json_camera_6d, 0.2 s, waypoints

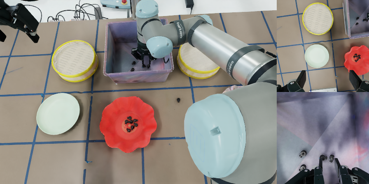R 40 -149 873, 5 41 91, 100 4 -7, 30. L -314 -139 476, 5 41 91, 99 7 -8, 89. Camera 791, -5 -41 -91
{"right": {"position": [0.040, -0.149, 0.873], "rotation": [0.065, -0.911, 0.407, 0.997, 0.039, -0.072], "gripper": 0.030}, "left": {"position": [-0.314, -0.139, 0.476], "rotation": [0.094, -0.909, 0.406, 0.994, 0.066, -0.082], "gripper": 0.089}}

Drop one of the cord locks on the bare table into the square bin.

{"right": {"position": [0.053, -0.154, 0.816], "rotation": [0.061, -0.915, 0.398, 0.997, 0.037, -0.069], "gripper": 0.032}, "left": {"position": [-0.315, -0.139, 0.476], "rotation": [0.093, -0.910, 0.405, 0.995, 0.065, -0.082], "gripper": 0.089}}
